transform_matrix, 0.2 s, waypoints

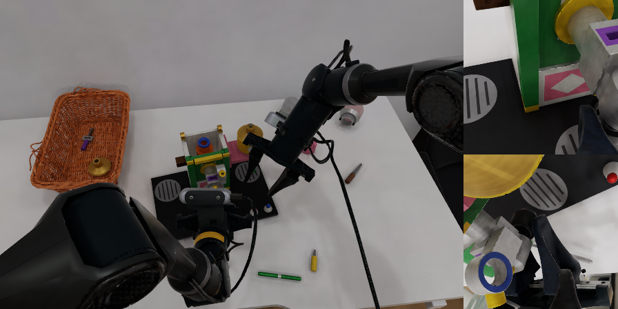R 348 -99 141, -25 49 -84, -48 -81 -33, 47. L 356 -9 77, 88 -9 -46, -11 -99 -2, 27. Camera 8 -5 695, 60 -7 -80, -11 -99 0
right matrix: 0.841 -0.480 -0.248 0.348 -0.321 -0.813 0.486 -0.099 -0.435 -0.330 -0.838 0.141; gripper: 0.047
left matrix: 0.454 -0.106 0.885 0.356 -0.064 -0.994 -0.086 -0.009 0.889 -0.017 -0.458 0.077; gripper: 0.027

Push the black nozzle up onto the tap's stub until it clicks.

right gripper: 0.046
left matrix: 0.457 -0.111 0.883 0.354 -0.064 -0.994 -0.091 -0.009 0.887 -0.014 -0.461 0.079; gripper: 0.000
